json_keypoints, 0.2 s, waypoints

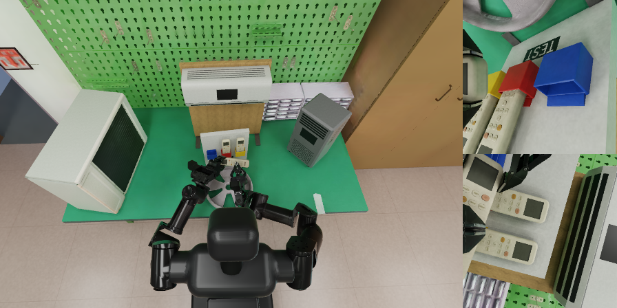R 551 -33 215, 99 8 12, 5 -96 26, 0. L 581 45 199, 70 -52 -49, 53 -8 84, 46. Camera -94 -1 1394, 52 0 -86, 0 -100 0
{"right": {"points": [431.8, -43.2, 201.3, 550.0, -23.5, 212.6, 551.1, -42.8, 217.8]}, "left": {"points": [496.6, 107.3, 258.1, 598.1, 42.3, 227.2, 563.1, 47.7, 171.5]}}

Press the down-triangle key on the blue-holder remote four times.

{"right": {"points": [430.4, -43.6, 202.0, 548.7, -24.3, 213.3, 549.7, -43.6, 218.4]}, "left": {"points": [496.6, 107.4, 258.1, 585.9, 44.2, 207.7, 575.3, 45.8, 190.9]}}
